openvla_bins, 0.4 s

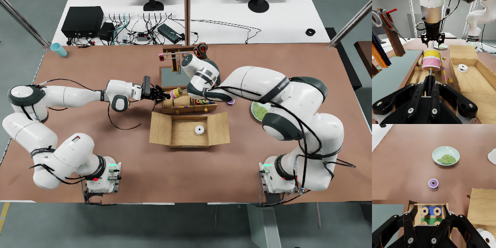R 182 -199 1037, 51 28 81, 7 93 -37, 76. L -115 -175 1035, 91 9 41, 7 93 -36, 18. Camera 1027, -1 -37 -93

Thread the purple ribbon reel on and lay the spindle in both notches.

163 135 153 130 157 118 220 128 128 128 128 128 128 1
